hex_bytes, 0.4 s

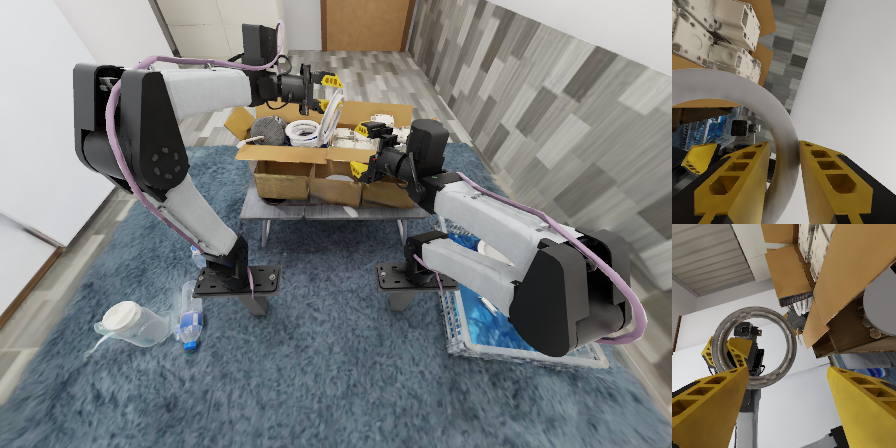R 59 331 501, -71 13 69, -7 96 -26, 79. L 7 236 578, 96 17 21, 10 -94 31, 28. Camera 799, 1 79 61, 100 -2 0

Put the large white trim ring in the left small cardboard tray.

8008008008008008002C78098038047FB8067F2C61
